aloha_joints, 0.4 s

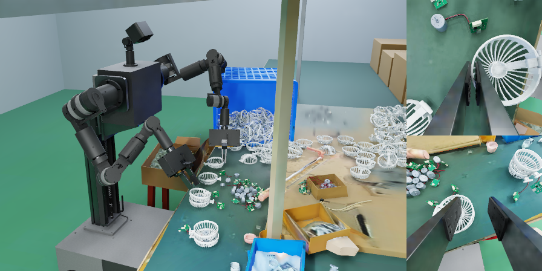R joints 121 -87 32 112 -10 -111 -116, 420 -275 118, 64 -14 -76, -21 -98 0, 37. L joints -26 83 57 -97 -135 21 22, 421 152 48, 10 -32 -94, -95 -31 0, 4. Camera 959 -1611 856, -33 88 -34, 94 35 0
[-0.450, 1.456, 0.999, -1.688, -2.349, 0.358, 0.391, 0.05, 2.115, -1.515, 0.558, 1.957, -0.183, -1.941, -2.020, 0.43]

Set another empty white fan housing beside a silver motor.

[-0.427, 1.473, 1.010, -1.674, -2.343, 0.336, 0.383, 0.04, 2.115, -1.515, 0.558, 1.957, -0.183, -1.941, -2.020, 0.43]
